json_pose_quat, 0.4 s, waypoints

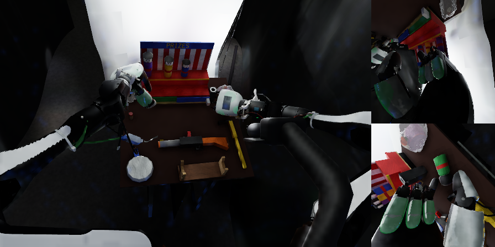R 502 -204 26, -4 2 -100, -48 -88 0, 42, tips 45 105 70, 47 39 75, 21 76 6, 35 73 -11, 48 72 -25. L 471 110 175, 5 -83 -55, 100 9 -4, 43, tips 31 -105 74, 31 -35 77, 20 -73 13, 36 -71 1, 49 -73 -16. Camera -34 159 800, 52 -20 -83, -16 -98 13
{"right": {"position": [0.502, -0.204, 0.026], "rotation": [0.004, -0.969, 0.247, 0.022], "gripper": 0.042, "thumb": [0.045, 0.105, 0.070], "index": [0.047, 0.039, 0.075], "middle": [0.021, 0.076, 0.006], "ring": [0.035, 0.073, -0.011], "little": [0.048, 0.072, -0.025]}, "left": {"position": [0.471, 0.110, 0.175], "rotation": [0.337, 0.589, 0.656, -0.330], "gripper": 0.043, "thumb": [0.031, -0.105, 0.074], "index": [0.031, -0.035, 0.077], "middle": [0.020, -0.073, 0.013], "ring": [0.036, -0.071, 0.001], "little": [0.049, -0.073, -0.016]}}

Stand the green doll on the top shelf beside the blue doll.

{"right": {"position": [0.501, -0.201, 0.015], "rotation": [0.005, -0.969, 0.246, 0.024], "gripper": 0.049, "index": [0.047, 0.039, 0.074]}, "left": {"gripper": 0.050, "thumb": [0.031, -0.104, 0.074]}}
